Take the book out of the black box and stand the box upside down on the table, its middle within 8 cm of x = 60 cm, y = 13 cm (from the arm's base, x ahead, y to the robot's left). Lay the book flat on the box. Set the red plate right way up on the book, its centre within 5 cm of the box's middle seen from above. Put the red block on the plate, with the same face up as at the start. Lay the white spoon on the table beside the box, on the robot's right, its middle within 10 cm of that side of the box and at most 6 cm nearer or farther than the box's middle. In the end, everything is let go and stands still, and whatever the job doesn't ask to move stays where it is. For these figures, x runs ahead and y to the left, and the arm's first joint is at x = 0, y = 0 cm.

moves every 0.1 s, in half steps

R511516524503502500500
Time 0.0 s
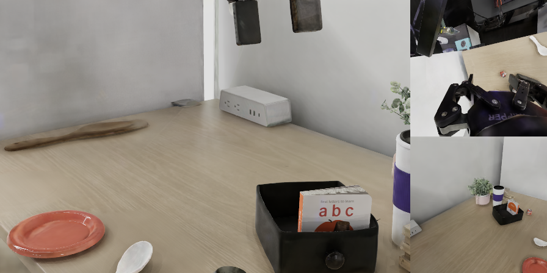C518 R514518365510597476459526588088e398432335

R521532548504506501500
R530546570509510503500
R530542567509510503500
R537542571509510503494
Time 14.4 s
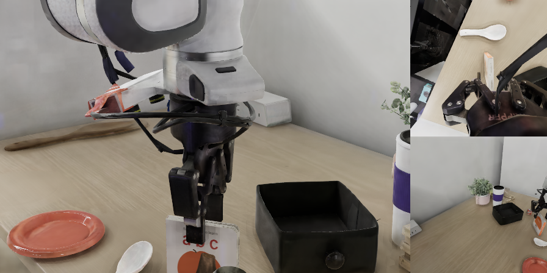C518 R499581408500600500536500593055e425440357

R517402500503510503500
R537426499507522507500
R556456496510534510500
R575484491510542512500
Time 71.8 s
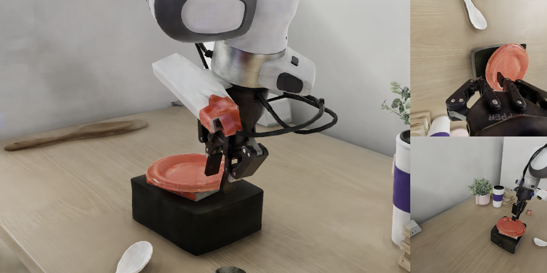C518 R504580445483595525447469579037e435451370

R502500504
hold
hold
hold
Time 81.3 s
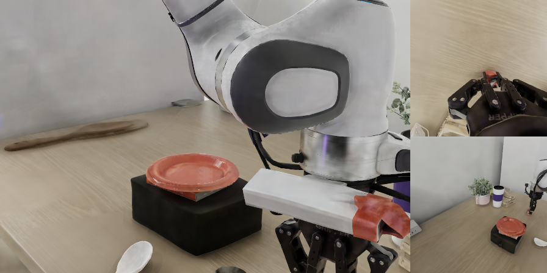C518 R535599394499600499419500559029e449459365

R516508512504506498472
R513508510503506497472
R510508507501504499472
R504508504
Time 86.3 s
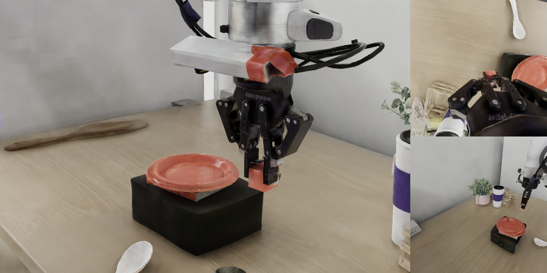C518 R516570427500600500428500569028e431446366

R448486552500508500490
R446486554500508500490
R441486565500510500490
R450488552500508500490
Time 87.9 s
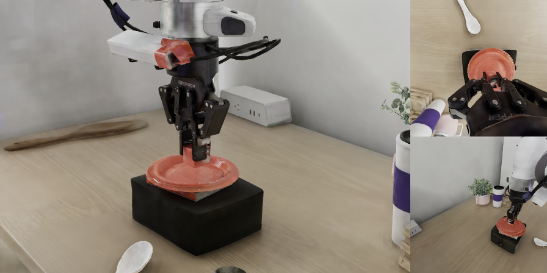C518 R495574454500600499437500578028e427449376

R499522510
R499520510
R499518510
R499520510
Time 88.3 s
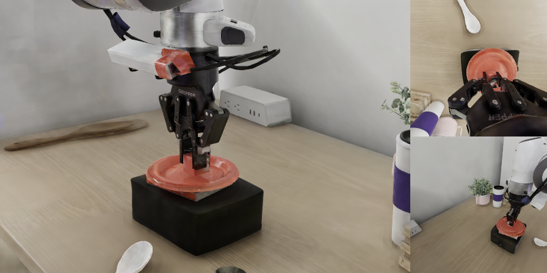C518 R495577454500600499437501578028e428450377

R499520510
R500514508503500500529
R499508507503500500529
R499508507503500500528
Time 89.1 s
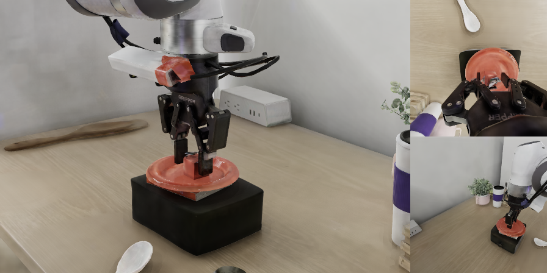C518 R495579455500600499437501578057e428451378

R499502504
hold
hold
hold
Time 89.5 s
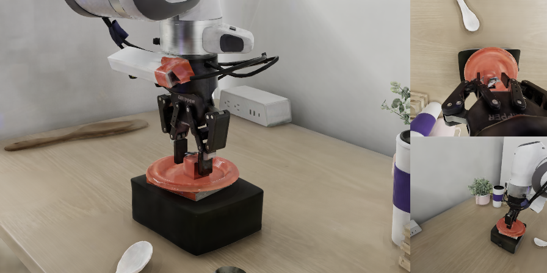C518 R494579455500600499437500577057e428451378

hold
hold
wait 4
R499462499
R499426499
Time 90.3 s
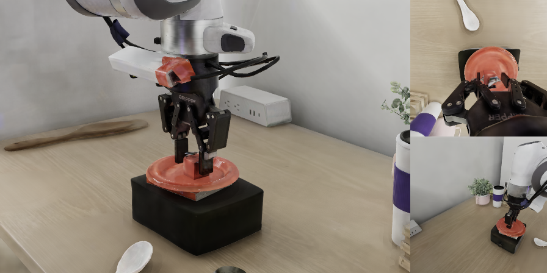C518 R495578456500600500437500578057e428451377

R488410478500496500500
R472406451499490501500
R455432422497484503500
R444460400496476502500
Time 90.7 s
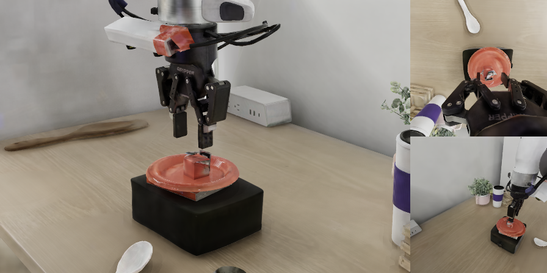C518 R494568453500600502435499576057e424446372

R438482386496472502500
R448490407497476500500
R451492409499476499495
R449494408500474497495
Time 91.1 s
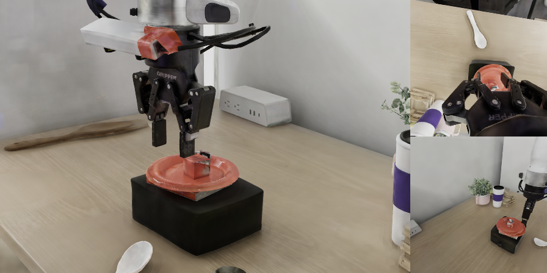C518 R487568441499600500429499570053e420441364

R446496400500470497500
R457494418500476497500
R458500416500474497500
R457508415500472497500
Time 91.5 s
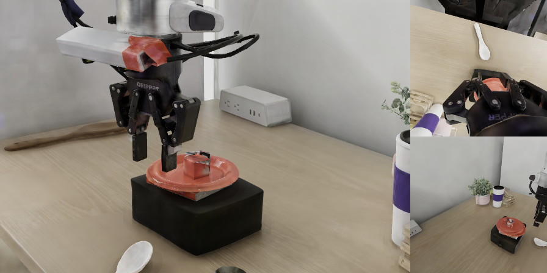C518 R482569431498600500422498563051e416437358

R457516415500470497500
R455530413500470497500
R460540418500470497500
R463544423500470497500
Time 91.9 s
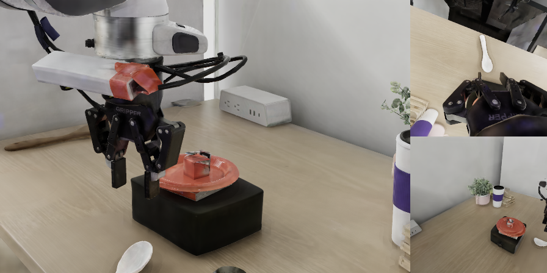C518 R477574422498600500417498555051e413436355

R469544437500474497500
R477540451500476497500
R483532462500480497500
R489528471500482497500
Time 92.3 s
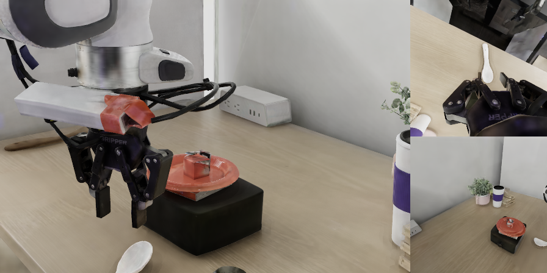C518 R473581415499600500412499547051e413436354

R494526475500484497500
R495526479500486497500
R497524480499488499500
R497522480499488499500
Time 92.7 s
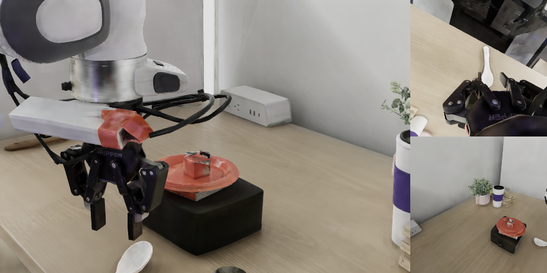C518 R472584413499600500410499544051e414436355

R498522482499488499500
R498520482499488499500
R498516484500490500500
R500510486500490500500
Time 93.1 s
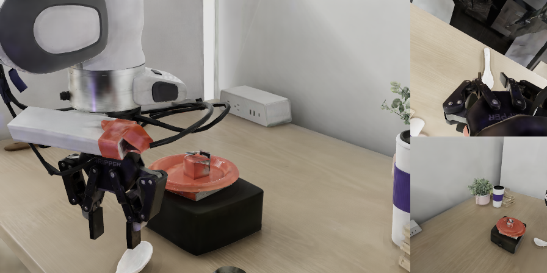C518 R471587412499600500409499542051e415437356

R500506489500492500500
R500504492500492500500
R500504492500492500500
R500504492500492500500
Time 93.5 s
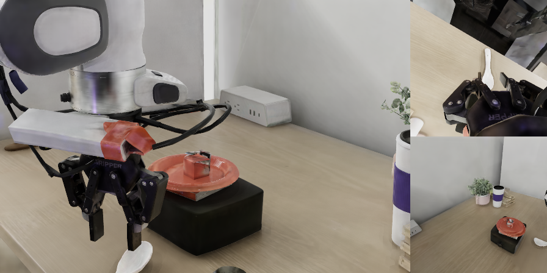C518 R472587412499600500409499541051e415437356

R498504493
R498502493
R498502496
hold
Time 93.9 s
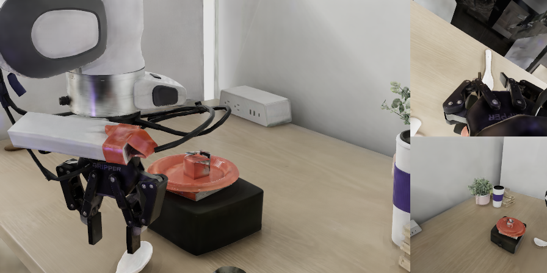C518 R471587411499600500408499538051e416437356

hold
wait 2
R503520503
R503542506501502499500
R503564508
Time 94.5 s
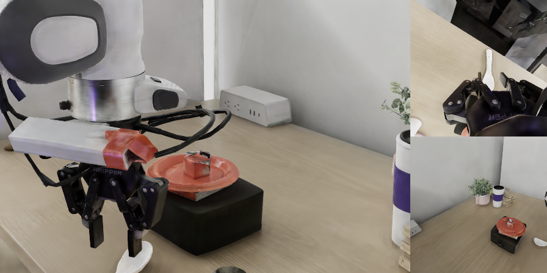C518 R472589411500600500408500539051e416437357

R503578508
R502572510
R502560513
R503538517499502501460
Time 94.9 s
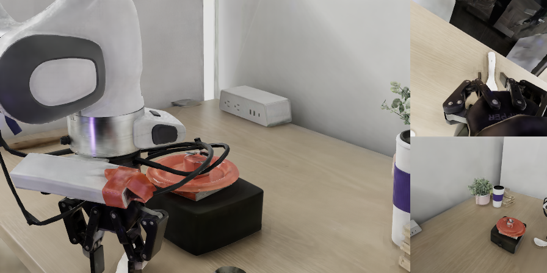C518 R471599410500600500408500539050e422442364

R503520517499502501460
R505508515500502500460
R503502517501502501462
R500500514501502501472
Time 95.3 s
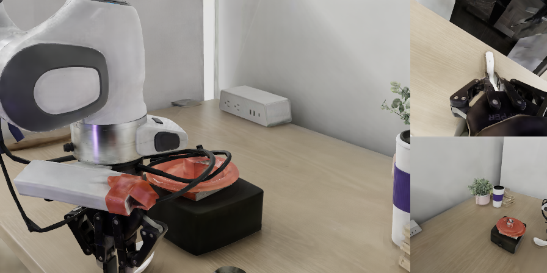C518 R472601411500600500408500539019e424443366

R500500514500500500481
R502502510500500500482
R500502506499500501482
hold
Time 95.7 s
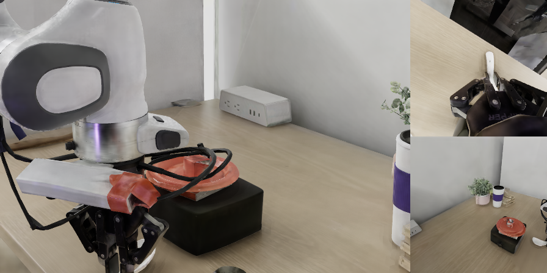C518 R472601412500600500408500539018e424443366

hold
hold
hold
R498464493
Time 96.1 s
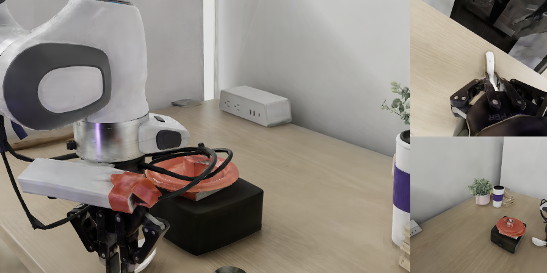C518 R472601413500600500408500539018e424443366

R500428486
R512396478
R525370468
R522392468
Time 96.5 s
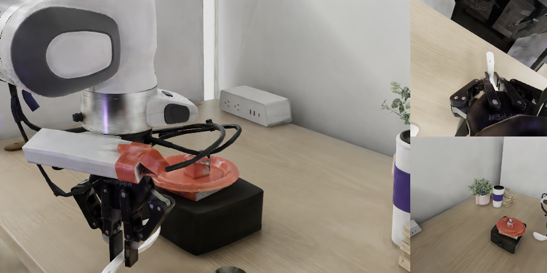C518 R474593412498600499408499540018e420440361

R512426473
R499462477
R491484480
R492492482
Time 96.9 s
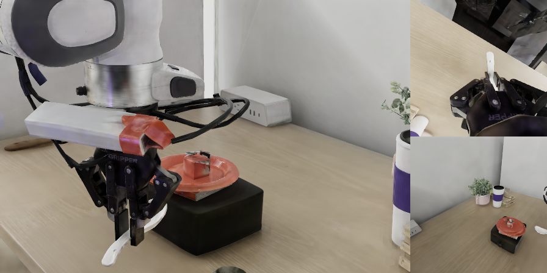C518 R476585411499600500409499541018e416437355

R494492483
R495490487
R497488492
R498490496
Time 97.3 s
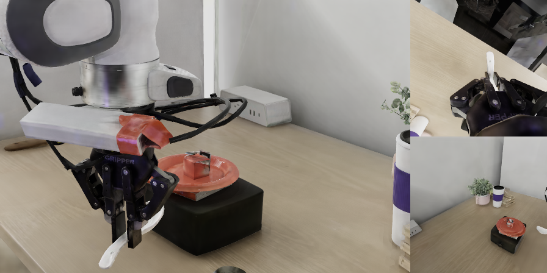C518 R476584409499600499408500540018e415436354

R497494500
hold
hold
R500504503
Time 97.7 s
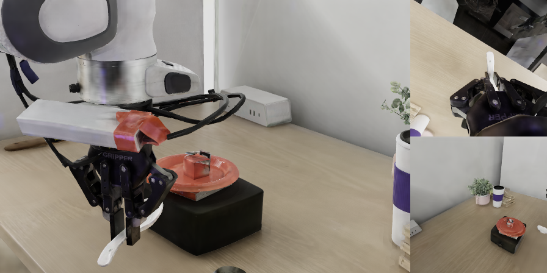C518 R475583408500600500408500540018e414436353

R500504503
R500504503
R501504501
R501504501
R501504501
R501504501
R501504501
R501504501
R501502501
R503502503
R503502503
R503500503
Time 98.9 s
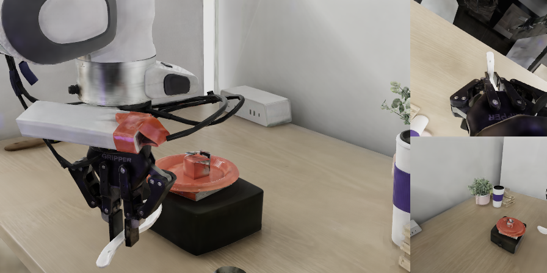C518 R475584408500600499408500539018e414436353

R504500504
R504500504
R503500503
hold
hold
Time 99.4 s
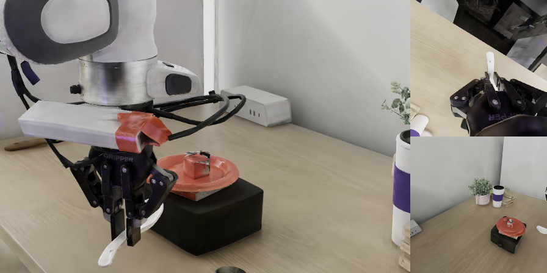C518 R475584409500600500408500539018e414436353

R530500498503510503490
R559498496504520504490
R576500492506526506490
R588504498504526507490
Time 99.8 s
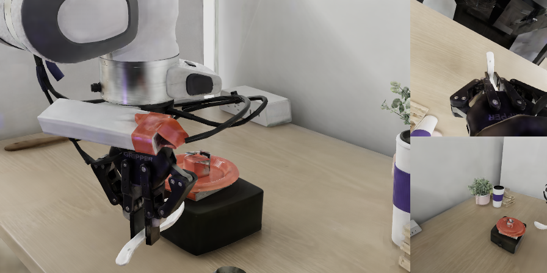C518 R483583408499600502412498547018e417437355

R592508507504526507490
R584510513504524507490
R583512526504522507490
R582514536503520508490
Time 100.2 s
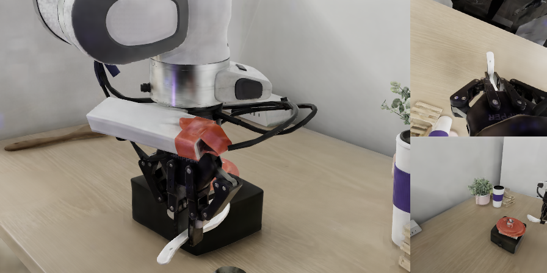C518 R496583410498600504418496557018e424440359

R576514539502518507490
R579516547503516506490
R579518553503518506490
R575518555503518506490
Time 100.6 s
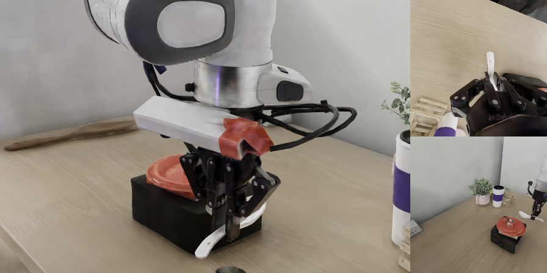C518 R506585415497600505420495560018e430445363

R574530556503518506490
R571544556503518506490
R559546548503516506490
R542558537503514506490
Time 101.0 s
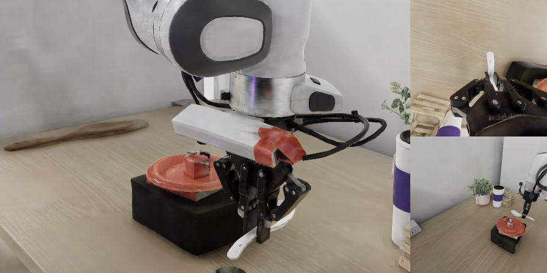C518 R517590422497600505423494564018e438453370

R528566529503512506490
R513558521503510506490
R509548517504510504490
R507528515504508501517
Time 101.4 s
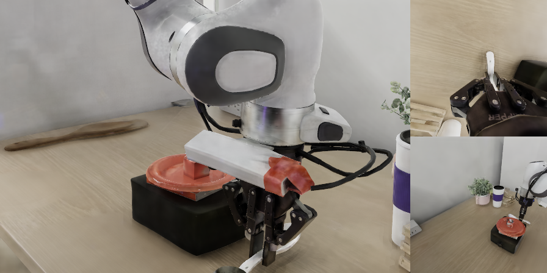C518 R518599423494600504424493565018e443459374

R507510513506508500517
R507500513506508500517
R506494511506508500509
R505494510506508500500
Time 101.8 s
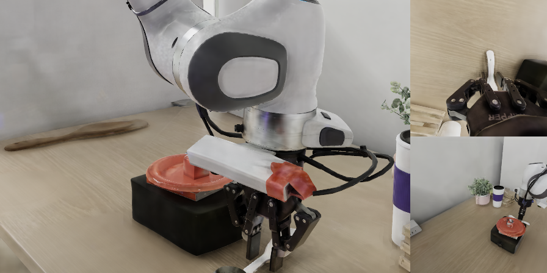C518 R519600424494600504424493565036e444460374

R502496510506508500500
R502498507504508501500
R500498503503506500500
hold
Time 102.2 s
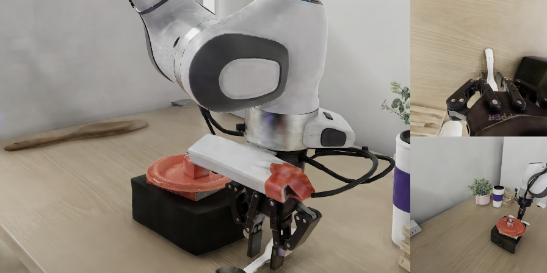C518 R520600425494600507426491567036e445460373

hold
hold
R497462500
R497424500
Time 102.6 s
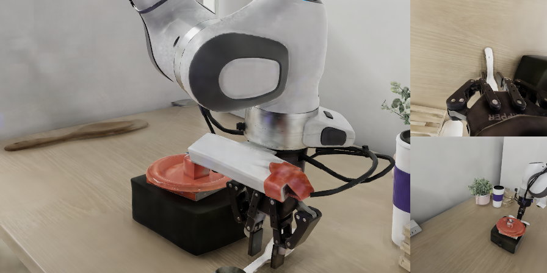C518 R520600425494600507427491568036e445460373

R494388500
R489364497
R481356493
R480356489494498503500
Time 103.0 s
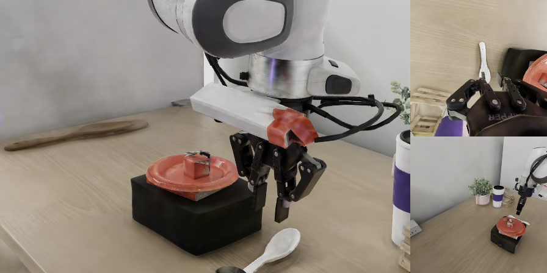C518 R521582428495599510427489568036e439452369

R477362486493496502500
R477368486492496500500
R481408485492498500500
R484446482490498502500
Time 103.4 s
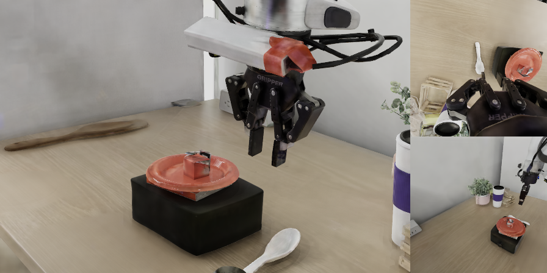C518 R519564429495599511427489568036e433446364

R488480481490498502500
R491498480490498502500
R492502482490498502500
R492502482492496500500
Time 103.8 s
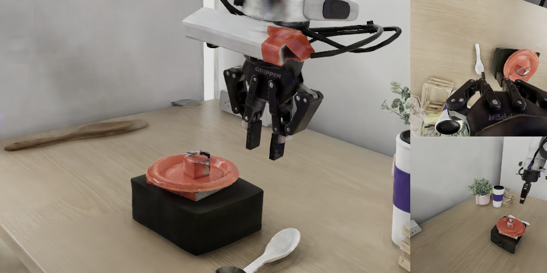C518 R518563428494599509427489568036e432445363

R494500486492498500500
R497498492
R497498497
R499496499
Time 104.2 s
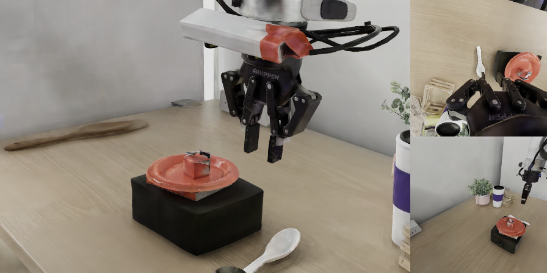C518 R518563427494600506427491568036e431445363

R500496500
R501496499
R500496500
R500496500
R500496500
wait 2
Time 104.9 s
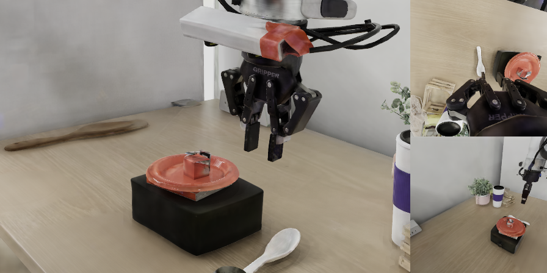C518 R518562427494600506427492568035e431445363

hold
hold
hold
hold
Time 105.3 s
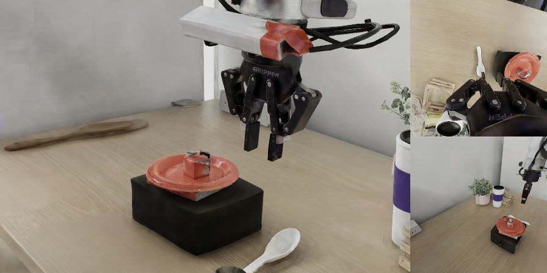C518 R518562427494600506427492568035e431445363

hold
hold
hold
hold
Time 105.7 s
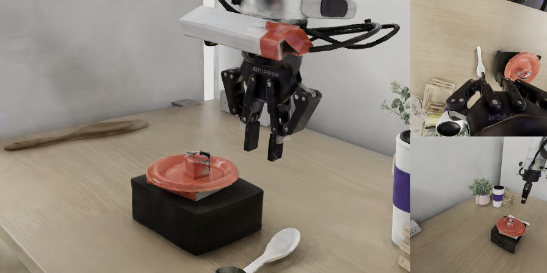C518 R518562427494600506427492568035e431445363

hold
hold
hold
hold
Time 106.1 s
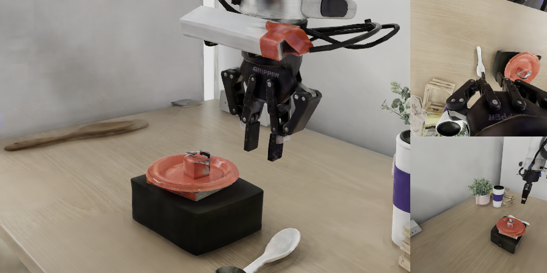C518 R518562427494600506427492568035e431445363

done
